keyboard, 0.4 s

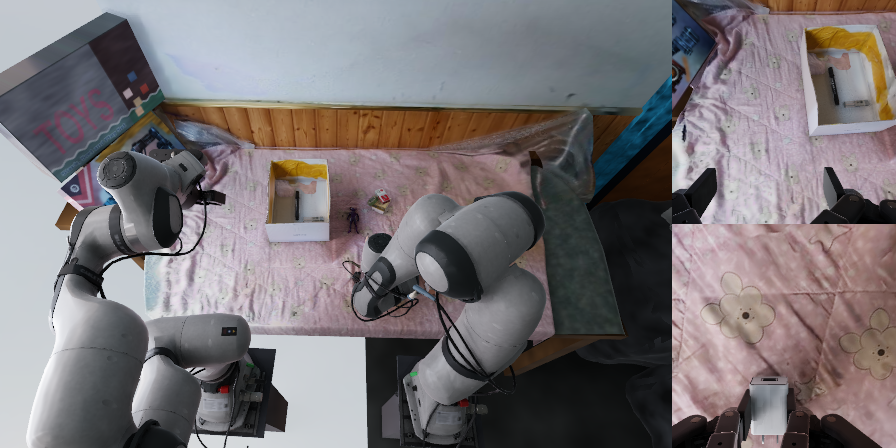R 120 1140 456, 0 100 0, 83 0 -56, 31. L -345 759 563, 5 88 47, 100 -4 -5, 89. Camera 1157, 1 84 55, 100 -1 0

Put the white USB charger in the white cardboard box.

R> r27 x31
